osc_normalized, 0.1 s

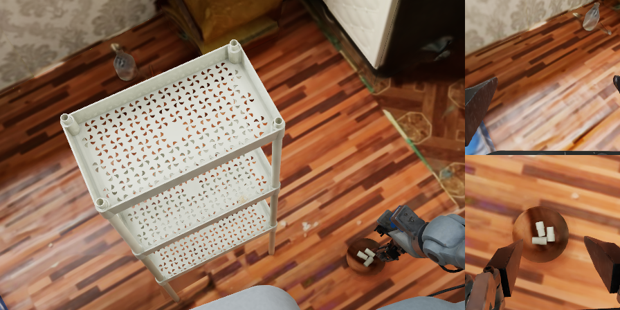R 261 -408 153, 30 17 -94, 50 -87 0, 60. L 658 450 382, 74 -32 -59, -37 -93 3, 101. Camera -2 -5 1658, 37 -8 -92, -32 -95 -5

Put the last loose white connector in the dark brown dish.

done
